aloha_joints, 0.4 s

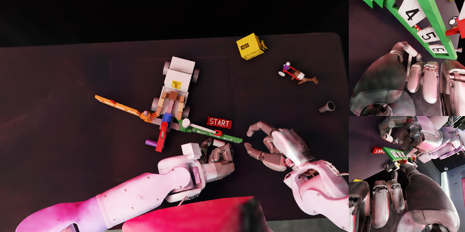R joints 24 -86 22 124 -81 -42 -6, 322 -188 128, 30 69 -66, -92 38 -2, 18, tips -49 -75 197, -45 -100 196, -28 -75 101, -8 -76 93, 11 -84 84. L joints 42 -22 7 93 127 -10 17, 332 -124 21, 81 -33 -49, -38 -92 0, 41, tips -51 70 197, -50 123 196, -28 79 97, -7 80 91, 12 87 82. Camera 240 24 946, 20 -2 -98, -11 -99 0
[0.734, -0.381, 0.130, 1.617, 2.211, -0.182, 0.300, 0.42, -0.051, 0.070, 0.197, -0.050, 0.123, 0.196, -0.028, 0.079, 0.097, -0.007, 0.080, 0.091, 0.012, 0.087, 0.082, 0.423, -1.499, 0.377, 2.169, -1.421, -0.726, -0.104, 0.19, -0.049, -0.075, 0.197, -0.045, -0.100, 0.196, -0.028, -0.075, 0.101, -0.008, -0.076, 0.093, 0.011, -0.084, 0.084]

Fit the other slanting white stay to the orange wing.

[0.732, -0.378, 0.128, 1.605, 2.208, -0.185, 0.291, 0.41, -0.051, 0.070, 0.197, -0.050, 0.123, 0.196, -0.028, 0.079, 0.096, -0.007, 0.080, 0.091, 0.012, 0.087, 0.082, 0.423, -1.499, 0.377, 2.169, -1.421, -0.726, -0.104, 0.21, -0.049, -0.076, 0.197, -0.045, -0.100, 0.196, -0.028, -0.075, 0.101, -0.008, -0.076, 0.093, 0.011, -0.084, 0.084]
